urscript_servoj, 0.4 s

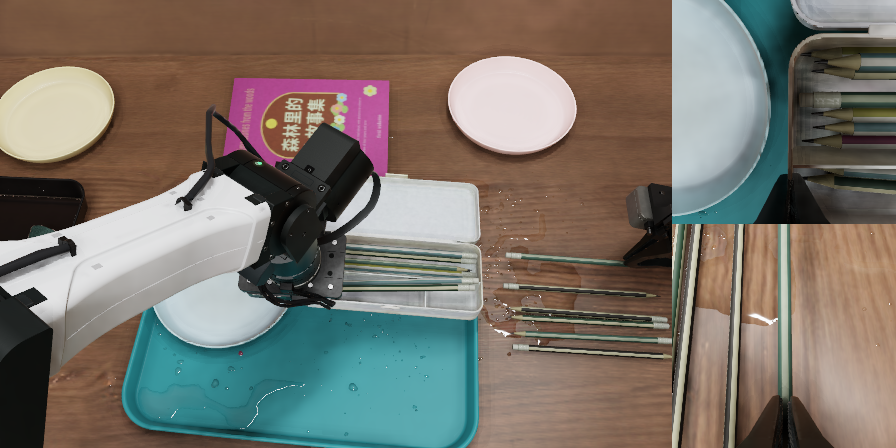R joints -27 133 96 -68 -33 -118, 375 -337 36, 5 59 -81, 100 -7 2, 5. L joints -35 103 70 -47 -8 -31, 312 61 91, 23 1 -97, -6 -100 -3, 2. Camera 1 -14 729, 52 5 -85, 4 -100 -4
servoj([-0.4754, 2.3212, 1.6691, -1.1838, -0.5788, -2.0591]) # right
rq_move(242) # right
servoj([-0.6144, 1.7940, 1.2257, -0.8152, -0.1461, -0.5355]) # left
rq_move(249) # left

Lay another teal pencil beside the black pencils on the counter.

servoj([-0.4778, 2.3434, 1.6128, -1.1287, -0.5557, -2.0548]) # right
rq_move(251) # right
rq_move(255) # left
